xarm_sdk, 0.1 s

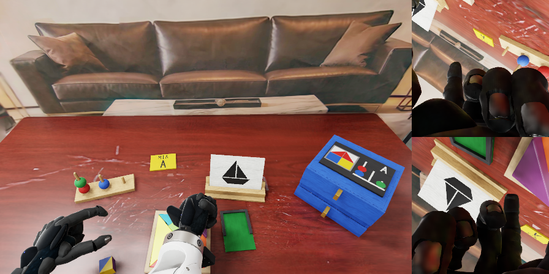R 447 13 41, 17 -8 -98, -90 38 -19, 48, tips -63 -125 167, -34 -179 167, -30 -151 102, -14 -149 95, -3 -130 70. L 388 217 130, 40 -87 -30, 90 43 -3, 49, tips -39 126 204, -19 177 195, -1 133 118, 2 131 100, 14 126 83. Camera 165 -9 616, 73 1 -68, 1 -100 0
right.set_servo_cartesian([446.9, 12.8, 40.7, -168.9, -0.4, -113.1])
right.set_gripper_position(428)
right.move_thumb(-63.3, -124.8, 167.2)
right.move_index(-33.9, -179.2, 166.7)
right.move_middle(-30.3, -150.8, 101.7)
right.move_ring(-13.8, -149.2, 95.1)
right.move_little(-2.6, -130.1, 69.5)
left.set_servo_cartesian([387.9, 216.6, 129.7, -174.6, 72.7, 120.5])
left.set_gripper_position(449)
left.move_thumb(-38.7, 126.3, 203.8)
left.move_index(-19.0, 177.5, 195.4)
left.move_middle(-0.8, 133.3, 117.9)
left.move_ring(2.2, 131.3, 99.6)
left.move_little(14.2, 126.0, 83.4)

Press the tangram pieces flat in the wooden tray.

right.set_servo_cartesian([441.8, 16.5, 36.4, -168.8, -0.2, -113.0])
right.set_gripper_position(444)
right.move_thumb(-63.0, -124.7, 167.3)
right.move_index(-33.8, -179.1, 166.7)
right.move_ring(-13.9, -149.2, 95.1)
left.set_gripper_position(470)
left.move_thumb(-37.8, 126.5, 203.7)
left.move_index(-18.6, 176.8, 195.2)
left.move_middle(-0.9, 133.3, 117.9)
left.move_little(14.3, 125.9, 83.5)
